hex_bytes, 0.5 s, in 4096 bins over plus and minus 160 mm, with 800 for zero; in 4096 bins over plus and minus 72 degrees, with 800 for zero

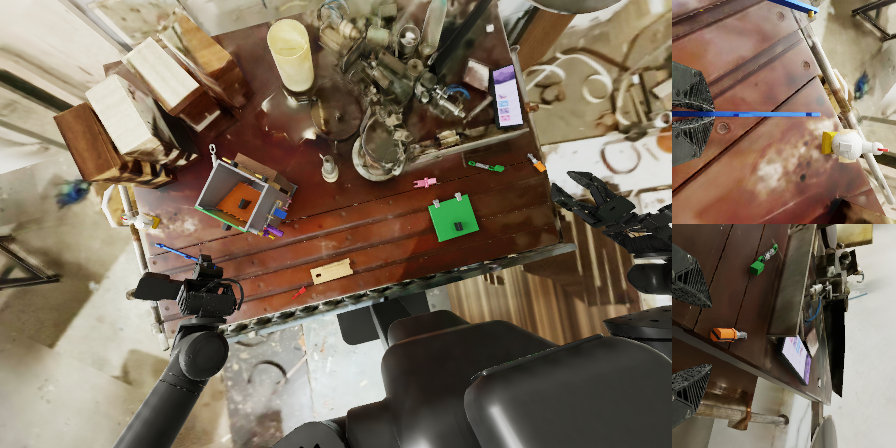R 664 663 138, -57 35 74, 79 0 61, 54. L -414 656 -111, -58 78 23, 37 0 93, 5. Camera 700, -1 100 0, 100 1 0

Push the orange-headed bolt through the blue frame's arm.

7EA7F69007FC7FA7F6901800800800800800800FFF
